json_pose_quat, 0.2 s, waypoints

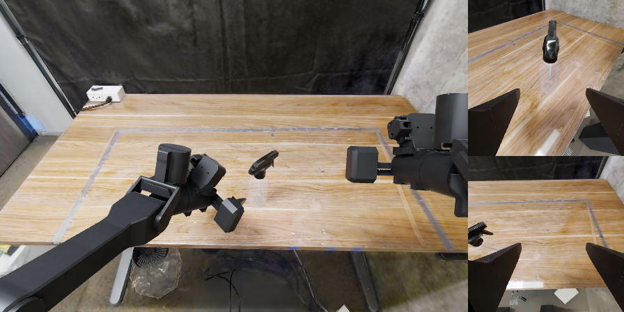R 353 -259 269, 75 -3 -66, -3 -100 0, 86. L 366 45 153, 55 -64 -54, -75 -66 2, 86. Camera 29 28 621, 69 1 -72, 1 -100 0
{"right": {"position": [0.353, -0.259, 0.269], "rotation": [0.007, 0.910, -0.016, 0.414], "gripper": 0.086}, "left": {"position": [0.366, 0.045, 0.153], "rotation": [0.207, 0.802, -0.356, 0.433], "gripper": 0.086}}

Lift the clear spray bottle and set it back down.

{"right": {"position": [0.357, -0.248, 0.271], "rotation": [-0.012, 0.915, -0.028, 0.402]}, "left": {"position": [0.370, 0.041, 0.146], "rotation": [0.211, 0.793, -0.353, 0.448]}}
